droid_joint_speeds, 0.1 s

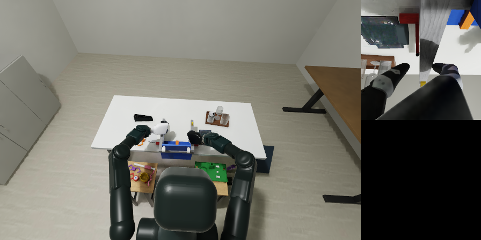R joints -94 -36 106 27 -63 -13 -24, 585 -56 154, 64 6 -77, -8 100 1, 33, tips 8 70 188, 24 123 187, 7 87 132, -14 98 127, -34 112 121. L joints -89 34 -110 49 68 -5 46, 662 177 135, 66 -1 -75, 5 -100 6, 19, tips 11 103 181, 1 132 194, 15 94 146, 37 102 140, 57 114 132. Camera -41 1 1134, 62 4 -78, 10 -99 2

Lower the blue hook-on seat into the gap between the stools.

[0.05, 0.03, 0.02, 0.06, -0.02, 0.03, -0.04, 0.60, 0.000, 0.000, 0.000, 0.000, 0.000, 0.000, 0.000, 0.000, 0.000, 0.000, 0.000, 0.000, 0.000, 0.000, 0.000, 0.00, 0.00, 0.00, 0.00, 0.00, 0.00, 0.00, 1.00, 0.000, 0.000, 0.000, 0.000, 0.000, 0.000, 0.000, 0.000, 0.000, 0.000, 0.000, 0.000, 0.000, 0.000, 0.000]
